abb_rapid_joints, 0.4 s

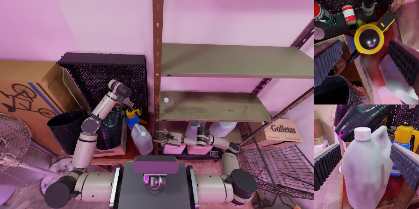R joints 160 -68 18 108 -116 26 10, 316 -3 300, 23 96 -17, 97 -23 0, 63. L joints -35 102 19 -22 -122 98 -19, 541 225 353, 25 -7 -97, -26 -97 0, 60. Camera -69 10 1147, 62 -2 -78, 1 -100 3
T_ROB_R: MoveAbsJ [159.6,-68.4,18.3,107.7,-115.6,25.5,9.7], vmax, fine, tool0;
T_ROB_R: g_MoveTo 63.5;
T_ROB_L: MoveAbsJ [-34.5,101.6,18.8,-21.8,-121.5,97.8,-18.7], vmax, fine, tool0;
T_ROB_L: g_MoveTo 60.0;

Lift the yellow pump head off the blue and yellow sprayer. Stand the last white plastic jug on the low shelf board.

T_ROB_R: MoveAbsJ [153.7,-75.2,24.8,105.1,-120.2,30.2,8.2], vmax, fine, tool0;
T_ROB_R: g_MoveTo 63.4;
T_ROB_L: g_MoveTo 59.6;
